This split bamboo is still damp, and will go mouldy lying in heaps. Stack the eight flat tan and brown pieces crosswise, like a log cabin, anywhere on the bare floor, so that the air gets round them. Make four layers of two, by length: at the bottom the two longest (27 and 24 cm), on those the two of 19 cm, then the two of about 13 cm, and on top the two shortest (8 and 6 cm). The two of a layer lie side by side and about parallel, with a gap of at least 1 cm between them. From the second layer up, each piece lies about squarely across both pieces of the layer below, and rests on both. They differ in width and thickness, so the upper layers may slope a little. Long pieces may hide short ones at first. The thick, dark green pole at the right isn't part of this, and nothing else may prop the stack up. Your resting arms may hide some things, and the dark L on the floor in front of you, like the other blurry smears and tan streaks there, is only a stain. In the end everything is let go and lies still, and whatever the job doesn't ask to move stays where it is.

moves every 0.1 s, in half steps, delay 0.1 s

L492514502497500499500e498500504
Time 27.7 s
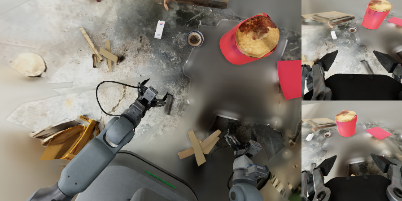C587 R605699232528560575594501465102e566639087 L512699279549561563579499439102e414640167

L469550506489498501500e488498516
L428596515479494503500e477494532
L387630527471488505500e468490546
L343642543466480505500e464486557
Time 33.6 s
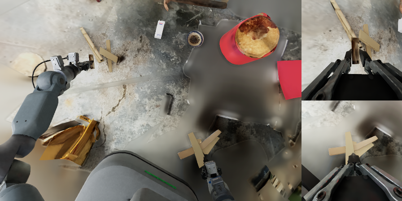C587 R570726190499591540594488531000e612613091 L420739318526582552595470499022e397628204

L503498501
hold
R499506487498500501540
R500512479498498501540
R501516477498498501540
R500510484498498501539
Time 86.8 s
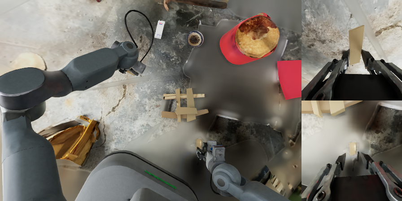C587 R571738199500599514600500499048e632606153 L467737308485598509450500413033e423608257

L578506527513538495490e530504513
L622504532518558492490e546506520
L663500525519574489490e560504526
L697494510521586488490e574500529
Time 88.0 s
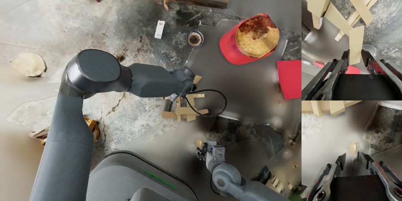C587 R571738199500599514600500499048e632606153 L558733282536593509436518575033e465601270

L477510414508582530490e578458504
L460506442508568530490e566462499
L452504468507552528490e554466497
L460502486506538522490e542474497
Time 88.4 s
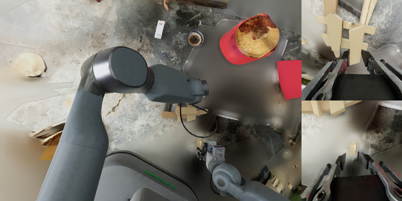C587 R571738199500599514600500499048e632606153 L553735266518598498483505598033e479594271

L476500495503522514490e526484497
L489500497501508506490e511494499
hold
hold
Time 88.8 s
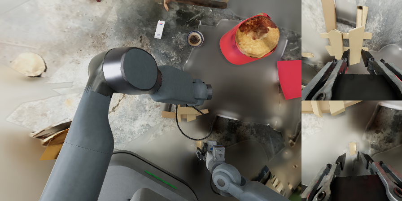C587 R571738199500599514600500499048e632606154 L549735265509600499496502600032e484591270

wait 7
R500530504 L507518496
R499560507 L514534492
R501566506 L514540492
R504552502 L506538499
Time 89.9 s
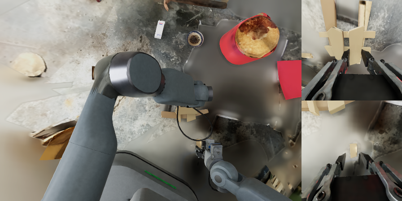C587 R571745200500599514600500499048e630609156 L551739263509600498497502600032e487594269

R504542502 L500538504
R503530501 L498530504
R503522501 L498520504
R501510502500500500460 L500508504499498498514
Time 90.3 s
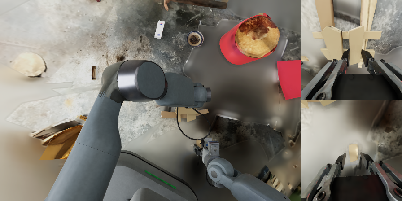C587 R571752200500599513600500499048e627613158 L551745263509600498497502600032e489598267

R498504501500500500460 L499504503500498500511
R498502501500500500462 L498502504500498500510
R498502501502500499474 L498502504
R500502500502500499474 L498502504
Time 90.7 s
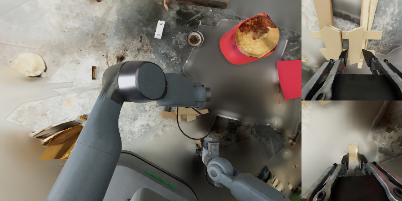C587 R571753201500599514600500499027e627614158 L552746263510600498496502600042e489599266

R498500501500500500474 L498502504
hold
R500476500 L498476501
R500452500 L500452500
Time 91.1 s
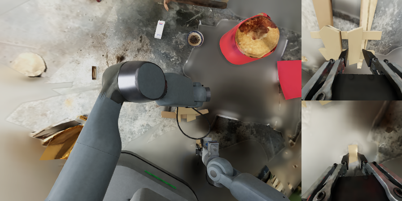C587 R571753200500599514600500499027e627613158 L551745263510600498496502600043e488598267

R498436508 L483428507
R494432517 L466420510
R494446517 L472450507e481442520
R496464514 L494482497e509468504
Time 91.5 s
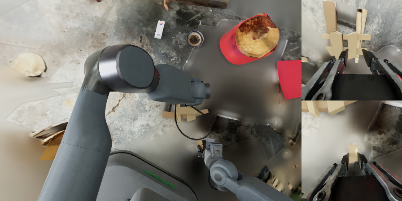C587 R571742201500599513600500499027e630608156 L547733266510599498495502600043e482589271

R499476507 L499498494
R501480506
R501482506
R499482507
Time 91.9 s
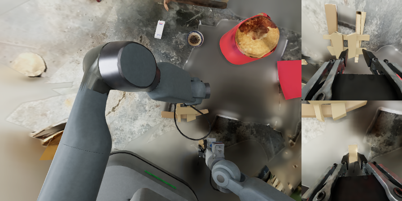C587 R570737202500599513600500499027e632606156 L547732265510599498495502600043e483586272

R501482506
R501484506 Le512490498
R502490503 Le512492498
R502494503
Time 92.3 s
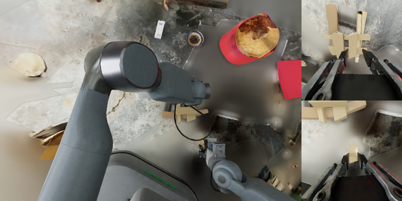C587 R570735203500599513600500499027e632605155 L547732265510599498495503600043e484585272

hold
hold
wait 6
L487504510500494500500e492502502
L450512538498478504500e464504509
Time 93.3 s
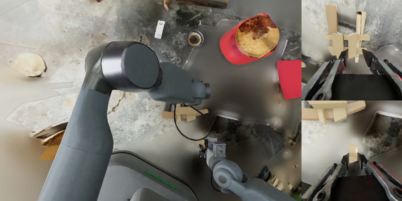C587 R570734203500599514600500499027e632605155 L547732265510599498495503600043e483585272

L393522579495456507500e424510516
L339532614493434508500e388512517
L292536627493420508500e362512512
L248536624494410510500e343510499
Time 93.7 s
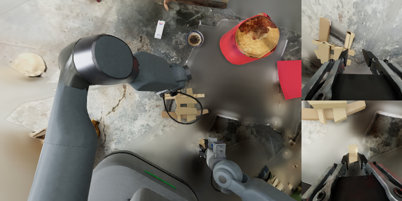C587 R570734203500599514600500499027e632605155 L524736280508600495460507592043e468586274

L216528611495404512500e333506484
L198518593497404511500e335498469
L195506570501408511500e345492457
L210496545503416510500e361486450
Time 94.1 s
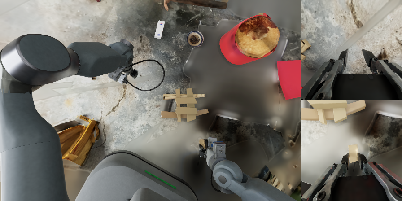C587 R570734203500599514600500499027e632605155 L468740300505600495411506546043e436586271

L246488522505428509500e386486449
L302484511507446508500e416486458
L377488503503468505500e452490472
L450494501501488502500e481496488
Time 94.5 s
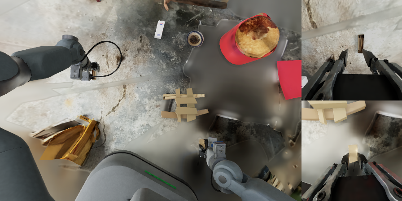C587 R570734203500599514600500499027e632605155 L423738304501600500400501502043e415584262

L489498501
hold
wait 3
R497504511e497502511
R494514542497498502490e488504544
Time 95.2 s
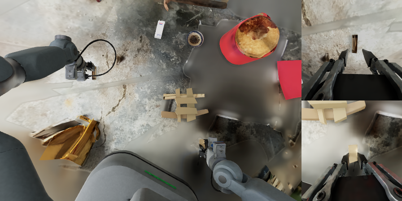C587 R570734204500599513600500499027e632605157 L419738304500600500400500499043e413583261

R489522587496496505490e474502584
R487520631498496504490e462494616
R484508658498496504490e448486631
R477492674500498504490e439476631
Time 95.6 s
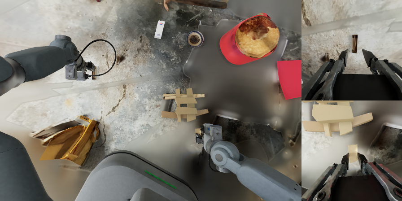C587 R565737221495599509600505501027e626604173 L419738304500600500400500499043e413583261

R476476672502500503490e435470617
R475470643502500503490e444470592
R486478593e463478556
R501492538e485490522
